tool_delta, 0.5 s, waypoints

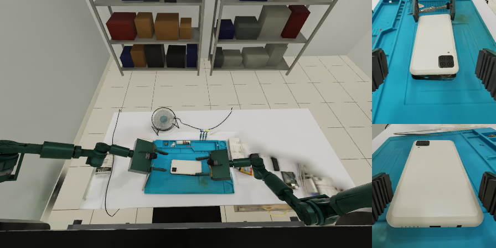R 61 812 268, -94 33 3, 5 6 100, 78. L -115 758 275, 84 53 -3, -4 0 -100, 79. Base. Camera 847, 0 83 56, 100 1 0

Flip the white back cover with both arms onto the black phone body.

R498497501499499496494 L500500500500500500501 B500500500
